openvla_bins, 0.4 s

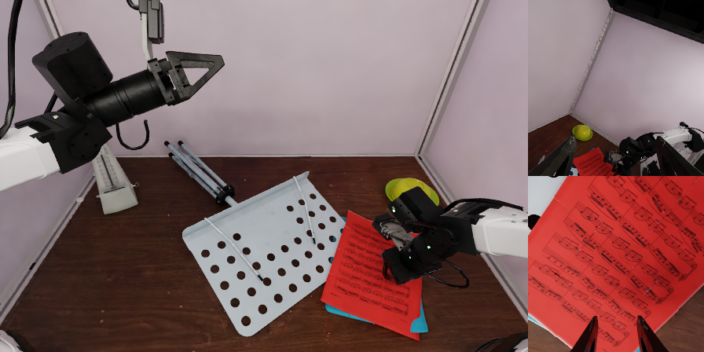R 289 215 682, -10 56 82, 95 -19 25, 36. L -81 -174 483, 90 -40 15, 25 22 -94, 75. Camera 661, 0 -77 -63

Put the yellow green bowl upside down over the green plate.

128 141 139 128 128 128 93 128 128 128 128 128 128 204
